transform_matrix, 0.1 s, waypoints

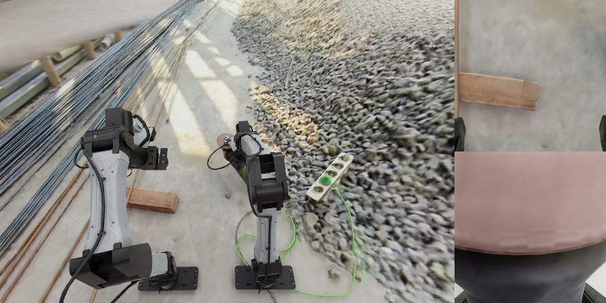R 461 -89 78, 33 18 -93, 56 -83 4, 57. L 280 205 306, 46 -1 -89, -1 -100 1, 98. Camera -126 -58 821, 66 2 -75, 0 -100 -3
right matrix: 0.765 0.555 0.325 0.461 0.528 -0.831 0.175 -0.089 0.367 0.038 -0.929 0.078; gripper: 0.057
left matrix: 0.888 -0.015 0.459 0.280 -0.010 -1.000 -0.014 0.205 0.459 0.008 -0.888 0.306; gripper: 0.098

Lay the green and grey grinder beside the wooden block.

right matrix: 0.721 0.604 0.341 0.447 0.579 -0.794 0.182 -0.045 0.381 0.066 -0.922 0.104; gripper: 0.016
left matrix: 0.888 -0.015 0.459 0.280 -0.009 -1.000 -0.015 0.205 0.459 0.009 -0.888 0.306
